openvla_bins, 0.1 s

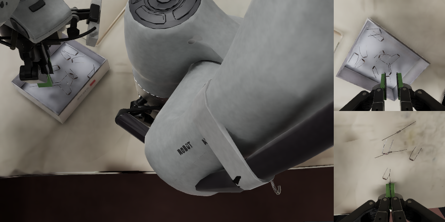R 10 29 713, 3 38 92, 100 3 -5, 1. L -207 -62 730, 0 52 85, 5 85 -52, 21. Camera 689, -2 -38 -93

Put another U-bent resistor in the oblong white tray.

138 124 125 127 130 131 1 138 130 125 129 126 125 63
